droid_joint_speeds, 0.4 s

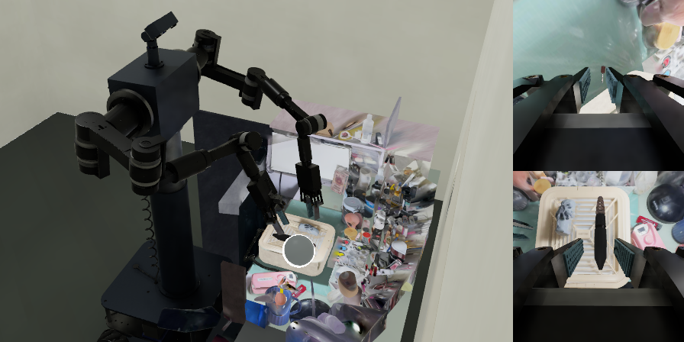R joints -9 69 -85 55 75 70, 524 -131 136, 48 -1 -88, -1 -100 0, 46. L joints 12 94 -34 98 -64 86, 587 66 56, 23 -17 -96, 80 -53 28, 24. Camera 918 -1470 1321, -28 78 -56, 94 34 0

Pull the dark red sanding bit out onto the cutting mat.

[0.04, 0.00, -0.01, 0.04, 0.02, 0.02, 0.43, -0.03, -0.04, -0.07, 0.01, -0.02, -0.03, 0.70]
